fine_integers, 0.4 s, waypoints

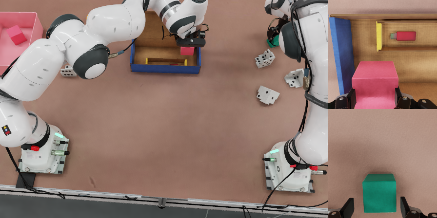R 612 -529 54, -1 -1 -100, 40 -92 1, 73. L 508 -72 99, 13 1 -99, -4 100 1, 56. Camera -302 3 1166, 39 1 -92, 7 -100 2
61234,-52950,5439,30623,6411,-156,7271,50814,-7242,9875,-623,30075,181,5636

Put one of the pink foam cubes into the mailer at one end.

62079,-53192,4204,30642,6595,-35,7282,51435,-8005,7125,-711,30010,0,1616
